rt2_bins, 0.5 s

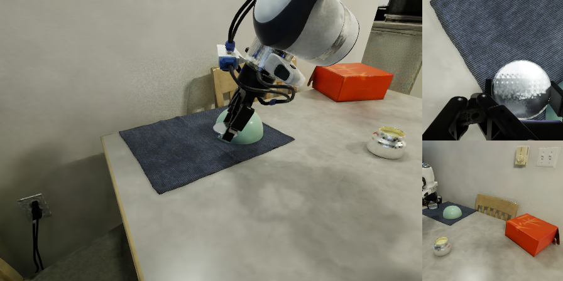R 697 358 80, 21 37 -90, 87 -50 0, 64. Camera 261 637 356, 76 -41 -51, -48 -88 -1

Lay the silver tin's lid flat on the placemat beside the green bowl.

0 139 150 101 128 128 128 187
